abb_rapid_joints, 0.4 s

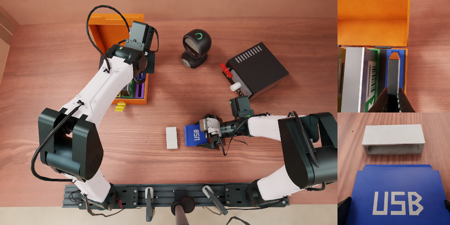R joints 9 102 31 -9 -57 -77, 216 -76 25, -3 84 -54, 100 3 -2, 82. L joints -19 110 87 -40 -14 -11, 458 136 148, 51 7 -85, -4 -99 -11, 9. Camera 58 28 787, 31 1 -95, -1 -100 -2
T_ROB_R: MoveAbsJ [9.5,102.5,31.2,-8.8,-56.6,-77.2], vmax, fine, tool0;
T_ROB_R: g_MoveTo 82.0;
T_ROB_L: MoveAbsJ [-19.5,109.7,87.4,-39.5,-14.3,-11.4], vmax, fine, tool0;
T_ROB_L: g_MoveTo 9.3;

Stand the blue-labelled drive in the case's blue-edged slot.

T_ROB_R: g_MoveTo 40.7;
T_ROB_L: MoveAbsJ [-16.9,113.2,94.3,-45.8,-8.3,-11.6], vmax, fine, tool0;
T_ROB_L: g_MoveTo 0.0;
